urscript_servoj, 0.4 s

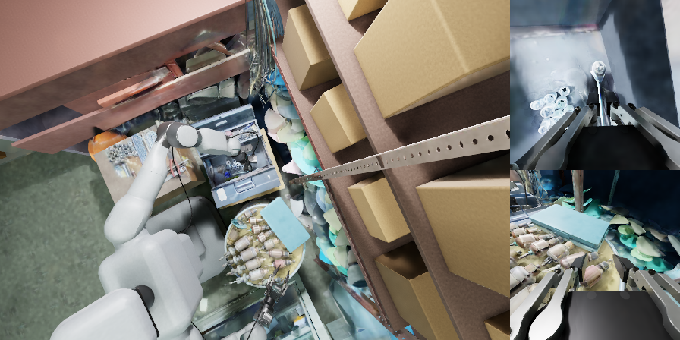R joints -105 56 55 122 18 -17 -35, 377 -274 99, 74 41 -54, 55 -82 14, 49. L joints -11 -48 108 -66 -114 13 21, 454 241 -164, 13 -46 -88, -31 -86 41, 8. Camera 427 138 1230, 3 7 -100, 90 -44 0
servoj([-1.8360, 0.9748, 0.9672, 2.1246, 0.3080, -0.3041, -0.6156]) # right
rq_move(130) # right
servoj([-0.1861, -0.8435, 1.8862, -1.1543, -1.9867, 0.2262, 0.3678]) # left
rq_move(235) # left

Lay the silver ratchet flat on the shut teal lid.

rq_move(128) # right
servoj([-0.2726, -0.7401, 1.8654, -1.2950, -1.9638, 0.2792, 0.2936]) # left
rq_move(255) # left
